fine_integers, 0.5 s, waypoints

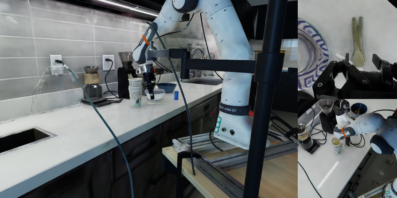R 533 151 43, -18 -13 -97, -89 44 11, 64. Camera -613 651 330, 90 -37 -23, -38 -92 0
53257,15065,4337,15553,-24661,183,6380

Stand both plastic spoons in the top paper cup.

53100,14918,4303,15408,-24581,292,6395
